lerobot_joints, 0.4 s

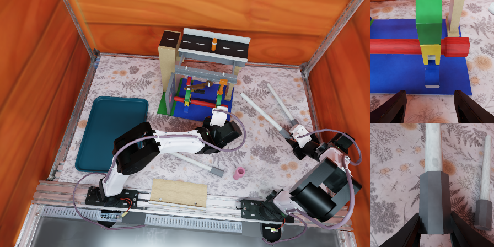R joints -42 80 40 -27 -49 -86, 287 -401 89, 69 38 -62, 66 -67 33, 28. L joints -64 117 80 -12 -48 -39, 335 -86 111, 85 -8 -52, -10 -99 -2, 49. Camera -135 19 940, 47 2 -88, 8 -100 2
{"right_j1.pos": -41.5, "right_j2.pos": 80.4, "right_j3.pos": 39.6, "right_j4.pos": -26.8, "right_j5.pos": -48.5, "right_j6.pos": -86.4, "right_grip.pos": 31, "left_j1.pos": -64.0, "left_j2.pos": 117.0, "left_j3.pos": 79.7, "left_j4.pos": -11.9, "left_j5.pos": -47.5, "left_j6.pos": -39.0, "left_grip.pos": 54}

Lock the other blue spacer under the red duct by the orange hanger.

{"right_j1.pos": -39.0, "right_j2.pos": 95.1, "right_j3.pos": 42.6, "right_j4.pos": 3.9, "right_j5.pos": -65.2, "right_j6.pos": -103.3, "right_grip.pos": 0, "left_j1.pos": -64.0, "left_j2.pos": 117.0, "left_j3.pos": 79.7, "left_j4.pos": -11.9, "left_j5.pos": -47.5, "left_j6.pos": -39.0, "left_grip.pos": 55}
